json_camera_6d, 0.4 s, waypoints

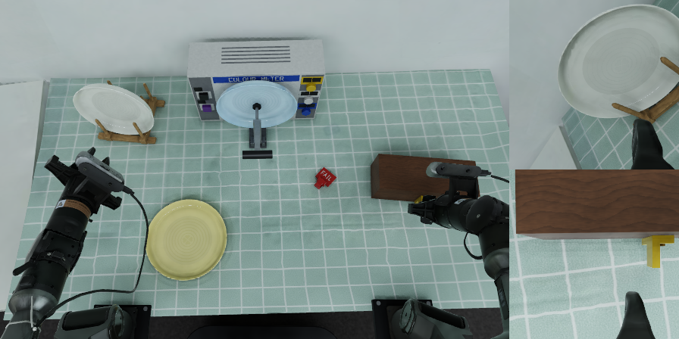R 366 79 772, 5 2 100, 99 10 -5, 35. L -307 -21 731, -2 -68 74, 62 57 54, 26. Camera 858, -2 -38 -92
{"right": {"position": [0.366, 0.079, 0.772], "rotation": [0.096, -0.995, 0.010, 0.994, 0.095, -0.055], "gripper": 0.035}, "left": {"position": [-0.307, -0.021, 0.731], "rotation": [0.788, -0.465, -0.405, 0.616, 0.571, 0.543], "gripper": 0.026}}

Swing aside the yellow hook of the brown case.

{"right": {"position": [0.371, 0.081, 0.790], "rotation": [0.088, -0.995, 0.045, 0.995, 0.086, -0.055], "gripper": 0.034}, "left": {"position": [-0.318, -0.082, 0.743], "rotation": [0.947, -0.210, -0.243, 0.318, 0.724, 0.613], "gripper": 0.026}}
